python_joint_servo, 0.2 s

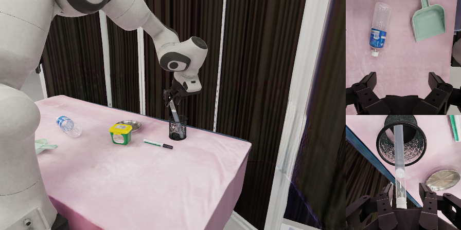R joints -3 28 -6 -103 46 129 29, 676 -263 162, 20 50 -84, -92 40 2, 45. L joints 1 -40 1 -154 1 111 45, 321 263 295, -4 0 -100, -100 -4 4, 85. Camera -195 -852 521, 77 52 -37, 56 -83 0
right.servo_j([-0.060, 0.483, -0.110, -1.804, 0.805, 2.245, 0.512])
right.gripper.move(0.045)
left.servo_j([0.019, -0.703, 0.017, -2.688, 0.011, 1.943, 0.779])
left.gripper.move(0.085)

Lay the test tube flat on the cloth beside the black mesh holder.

right.servo_j([-0.053, 0.531, -0.101, -1.766, 0.810, 2.267, 0.514])
